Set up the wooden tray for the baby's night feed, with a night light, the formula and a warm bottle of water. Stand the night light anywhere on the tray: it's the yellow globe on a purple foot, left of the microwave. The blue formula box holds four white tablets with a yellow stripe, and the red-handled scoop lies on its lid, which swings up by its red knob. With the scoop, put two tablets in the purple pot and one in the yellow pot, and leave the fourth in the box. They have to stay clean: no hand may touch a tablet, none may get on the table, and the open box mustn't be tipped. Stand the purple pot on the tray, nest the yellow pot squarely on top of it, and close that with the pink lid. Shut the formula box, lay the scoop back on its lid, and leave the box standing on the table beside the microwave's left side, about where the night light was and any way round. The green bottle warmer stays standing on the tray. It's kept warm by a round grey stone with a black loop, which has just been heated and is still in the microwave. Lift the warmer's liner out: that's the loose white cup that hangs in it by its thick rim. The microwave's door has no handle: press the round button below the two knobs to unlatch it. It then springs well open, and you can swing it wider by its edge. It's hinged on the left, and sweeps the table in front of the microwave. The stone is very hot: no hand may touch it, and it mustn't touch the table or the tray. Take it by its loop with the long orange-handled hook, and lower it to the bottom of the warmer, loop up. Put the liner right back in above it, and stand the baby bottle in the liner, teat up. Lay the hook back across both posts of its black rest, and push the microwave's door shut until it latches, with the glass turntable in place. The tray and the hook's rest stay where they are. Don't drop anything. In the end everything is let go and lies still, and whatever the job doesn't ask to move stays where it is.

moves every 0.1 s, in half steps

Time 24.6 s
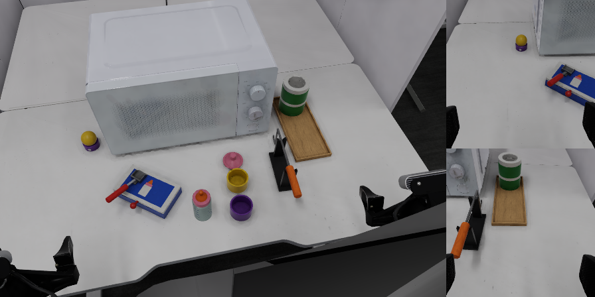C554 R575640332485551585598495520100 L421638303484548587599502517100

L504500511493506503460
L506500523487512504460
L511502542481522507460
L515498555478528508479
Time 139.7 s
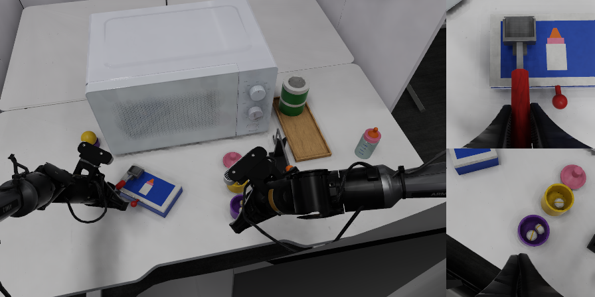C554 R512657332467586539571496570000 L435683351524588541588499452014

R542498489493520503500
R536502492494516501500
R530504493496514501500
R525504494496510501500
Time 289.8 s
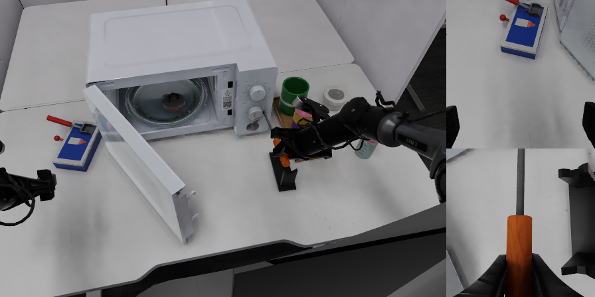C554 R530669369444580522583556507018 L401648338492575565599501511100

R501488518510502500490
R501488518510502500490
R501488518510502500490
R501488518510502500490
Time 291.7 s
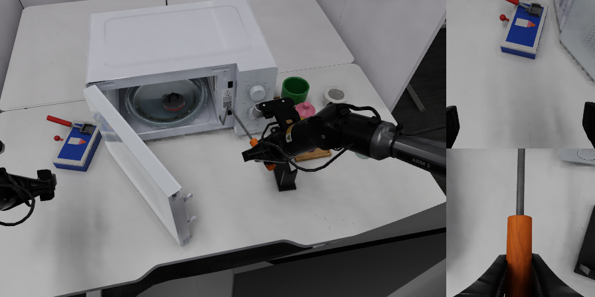C554 R517658361459585532584522549018 L401648338492575565599501511100

R456498507518472465490
R453512524513478470490
R451524538510484475490
R456530543505490481490
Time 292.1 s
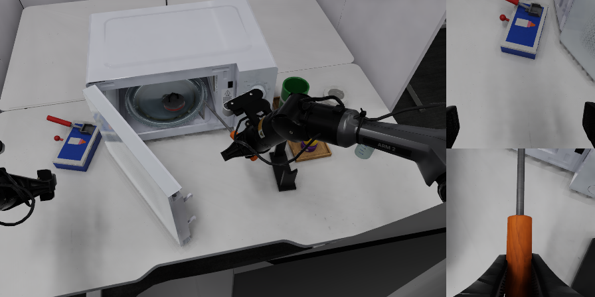C554 R507658367466587536579506561018 L401648338492575565599501511100

R460538546502494486490
R461540550500496490490
R465540551499498494490
R477532539
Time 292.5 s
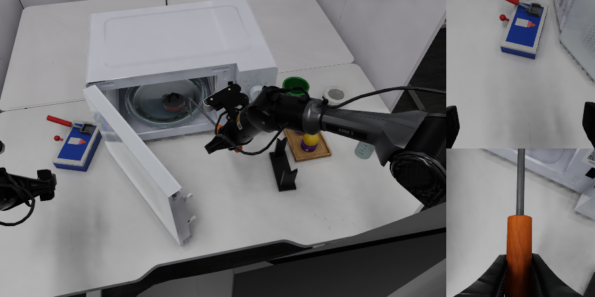C554 R499663376468588536577502563018 L401648338492575565599501511100

R480526531
R483522526
R484520524
R488518520
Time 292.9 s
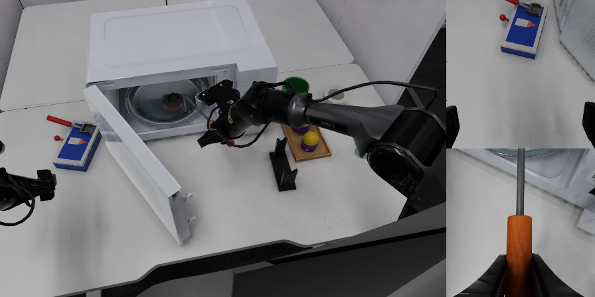C554 R495665381468588536577502563018 L401648338492575565599501511100

R494516513
R496514510
R497514508
R499516506
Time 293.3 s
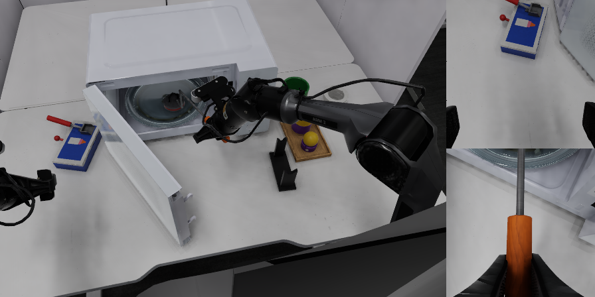C554 R493666385467587536577502564018 L401648338492575565599501511100

R499516506497502495490
R501518504497502495490
R504516501497502495490
R507514497497502493490
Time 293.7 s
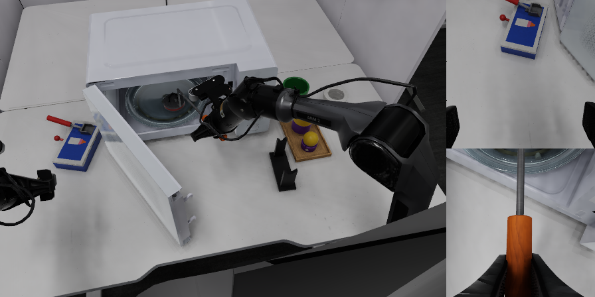C554 R491666386467587537577502564018 L401648338492575565599501511100

R509512495497502495490
R509512493495502495490
R512512492495502493490
R512512492495502493490
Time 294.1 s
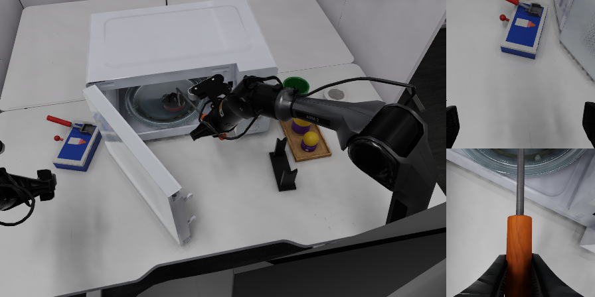C554 R491666387467587537577502564018 L401648338492575565599501511100

R512514490495502495490
R512514492497502495490
R512514492497502495490
R512514490495502495490
R512514490495502495490
R512514492497502495490
R512514492497502495490
R512514490497502495490
R512514490497502495490
R512514492497502495490
R512514492497502495490
R512514490497502495490
R512514490497502495490
R512514492497502495490
R512514490497502495490
R512514490497502495490
R512514490495502495490
R512514492497502495490
R512514492497502495490
R512514490497504495490
R512514490497502495490
R510514490497502495490
R512516490497502495490
R512514490497502495490
R512514492497502495490
R509522493495504493490
R509530495493504491490
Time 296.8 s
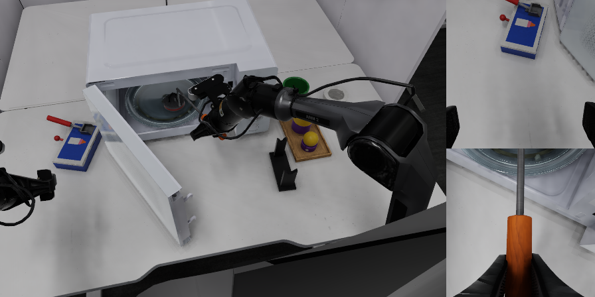C554 R491667387468587536577502564018 L401648338492575565599501511100

R506530503493504491490
R501526508493504491490
R498518514495504491490
R497514516495504493490
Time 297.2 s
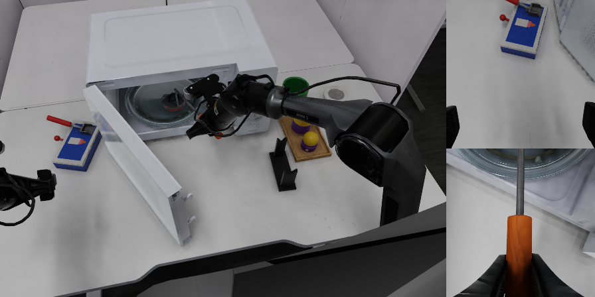C554 R488669390469588536578502563018 L401648338492575565599501511100

R498514514495504493490
R500514512495502493490
R504514503495502493490
R509514495495502493490
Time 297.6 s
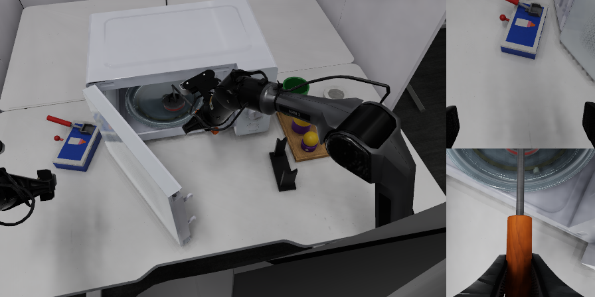C554 R487669393470588536578501563018 L401648338492575565599501511100

R512508490498502498490
R515500486502502500490
R517486485506502503490
R517472485508502503490
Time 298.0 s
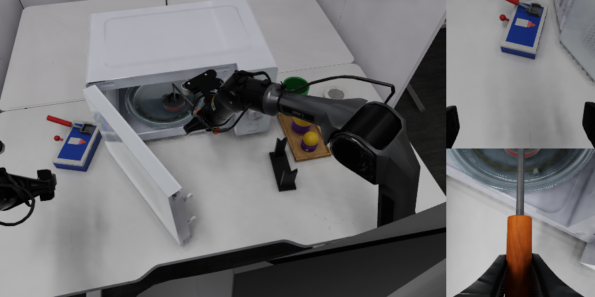C554 R487668393468587537578501563018 L401648338492575565599501511100

R515464486510502504490
R515462486508502503490
R510462488507502505490
R504456489509502506490
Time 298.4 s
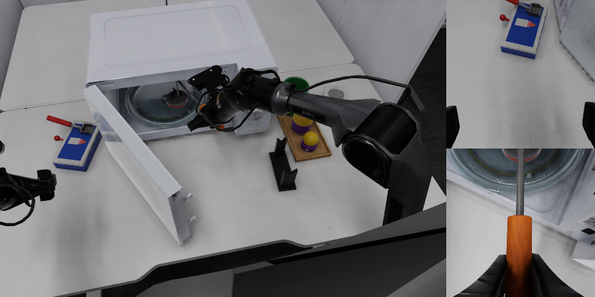C554 R490662392467585541578501562018 L401648338492575565599501511100

R502466490507500505490
R501478492506500503490
R501488492
R499492492
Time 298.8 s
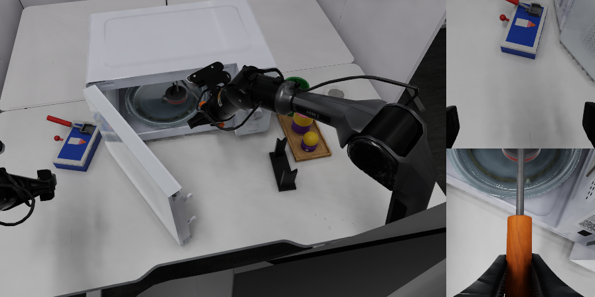C554 R490660392466584542579501562018 L401648338492575565599501511100

R499492492
R499490494
R499490494
R499490494
R499490494
R499490494
R499490494
R499490496
R498492498
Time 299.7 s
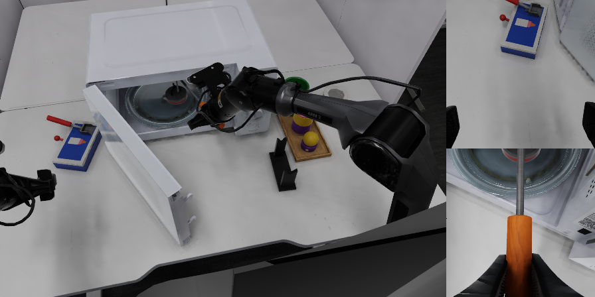C554 R490659391466584543578500562018 L401648338492575565599501511100

R498494500
hold
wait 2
R509498483
R520498469504500503490
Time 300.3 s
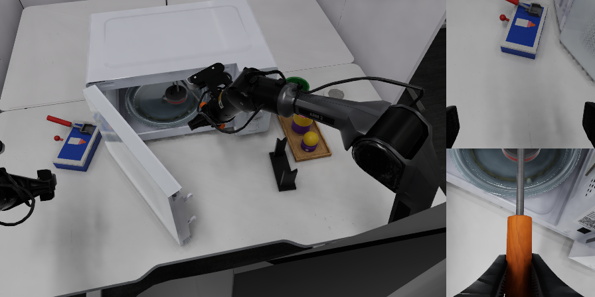C554 R491659389466583543578500562018 L401648338492575565599501511100

R531500449
R537500437505502505490
R532498447
R532498445503502505490
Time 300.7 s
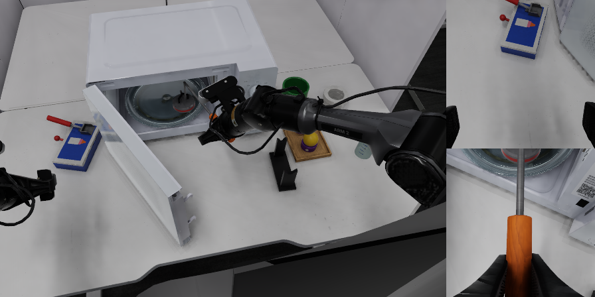C554 R497659380465582546579500561018 L401648338492575565599501511100

R537498439503500505490
R534500447
R534502443504500503490
R539502438506502503490
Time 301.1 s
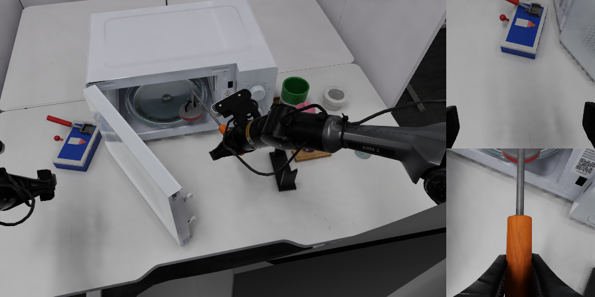C554 R502658371463580547579501562018 L401648338492575565599501511100

R534502447
R538502448504502503490
R544502443504500503490
R541504450
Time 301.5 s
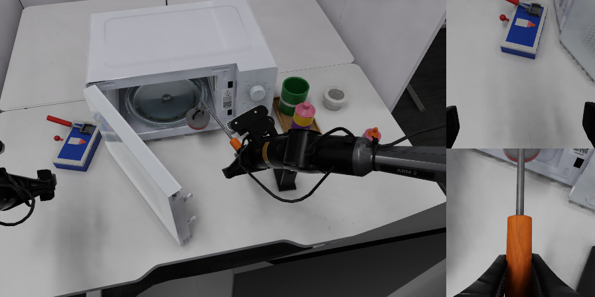C554 R509657360460577549579501562018 L401648338492575565599501511100

R550504456504502501490
R564504458504504501490
R562504468
R572504482503504496490
